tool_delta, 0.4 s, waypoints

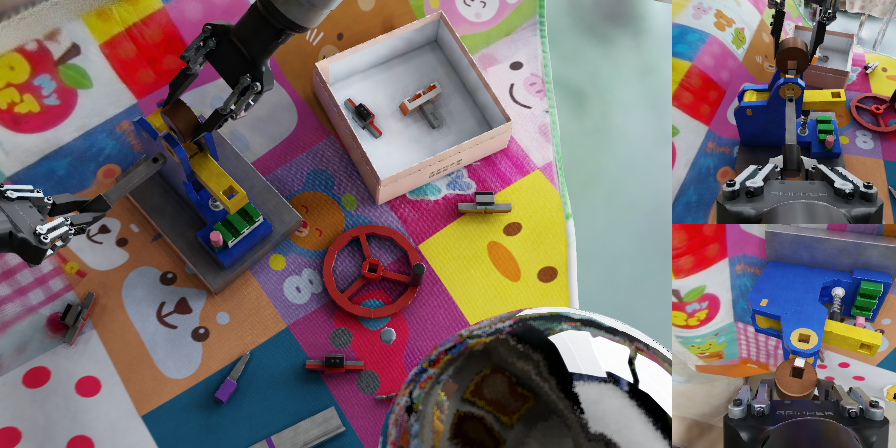R -169 890 498, -65 68 -34, 65 26 -72, 45. L -269 933 409, 52 71 48, 67 0 -74, 20. Camera 1113, 0 92 39, 100 0 0

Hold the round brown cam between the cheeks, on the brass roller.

R506502505500500500455 L500500500500500500480
